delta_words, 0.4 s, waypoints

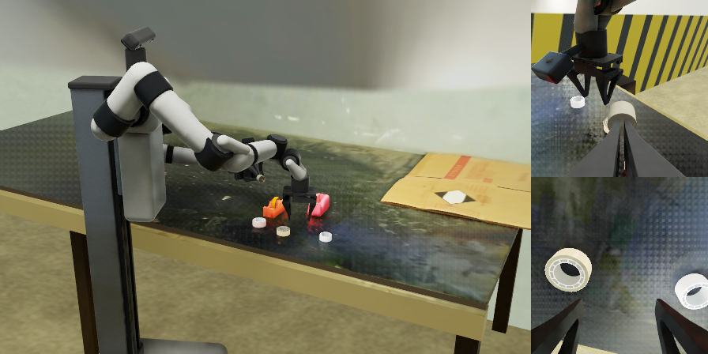R 106 767 1738, 1 100 0, 99 -1 -11, 56. L -24 690 1894, 40 0 -91, -91 0 -40, 3. Camera 830, 0 34 94, 100 0 0

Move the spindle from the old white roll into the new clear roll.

R left 47 down 12 away 12 tipnear 1 tipleft 1 open 1 L right 0 tipaway 0 close 3
